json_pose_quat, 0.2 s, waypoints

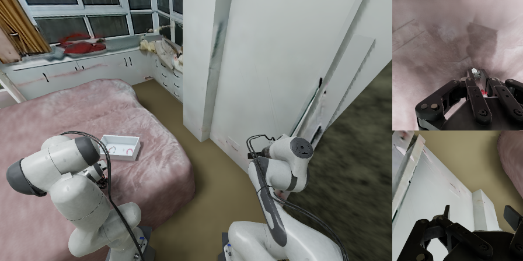R 349 -353 406, 48 -1 -88, -3 100 -3, 88. L 291 591 34, 0 0 -100, 0 100 0, 17. Camera -126 -31 1080, 69 2 -73, 6 -100 3
{"right": {"position": [0.349, -0.353, 0.406], "rotation": [0.248, -0.018, 0.969, -0.011], "gripper": 0.088}, "left": {"position": [0.291, 0.591, 0.034], "rotation": [0.001, 0.002, -1.000, 0.001], "gripper": 0.017}}

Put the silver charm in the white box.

{"left": {"position": [0.288, 0.595, 0.032], "rotation": [0.003, 0.002, -1.000, -0.001], "gripper": 0.001}}
